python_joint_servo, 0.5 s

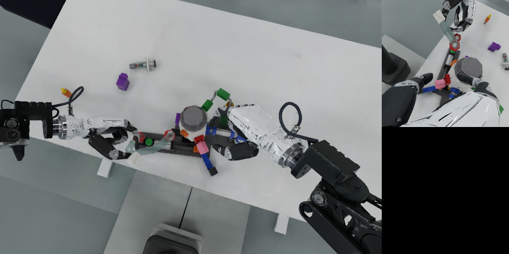R joints 96 -35 -30 92 -39 -10 14, 379 -7 228, -29 66 -69, 84 53 15, 37, tips -1 99 197, -1 166 206, -11 117 143, -31 122 144, -48 129 144. L joints -37 61 -24 -101 38 -20 4, 293 155 149, -28 -93 -24, 89 -16 -43, 15, tips 26 108 197, 28 155 205, 31 119 145, 50 121 142, 66 128 140. Camera 241 -21 760, 25 12 -96, 36 -93 -2
right.servo_j([1.674, -0.605, -0.519, 1.613, -0.688, -0.170, 0.250])
right.gripper.move(0.037)
right.move_thumb(-0.001, 0.099, 0.197)
right.move_index(-0.001, 0.166, 0.206)
right.move_middle(-0.011, 0.117, 0.143)
right.move_ring(-0.031, 0.122, 0.144)
right.move_little(-0.048, 0.129, 0.144)
left.servo_j([-0.638, 1.067, -0.420, -1.763, 0.655, -0.352, 0.068])
left.gripper.move(0.015)
left.move_thumb(0.026, 0.108, 0.197)
left.move_index(0.028, 0.155, 0.205)
left.move_middle(0.031, 0.119, 0.145)
left.move_ring(0.050, 0.121, 0.142)
left.move_little(0.066, 0.128, 0.140)

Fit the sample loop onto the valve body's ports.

right.servo_j([1.754, -0.558, -0.583, 1.637, -0.952, -0.146, 0.381])
right.gripper.move(0.033)
right.move_thumb(-0.001, 0.100, 0.197)
left.servo_j([-0.625, 0.662, -0.365, -1.426, 0.712, -0.531, -0.123])
left.gripper.move(0.000)
left.move_ring(0.049, 0.121, 0.142)
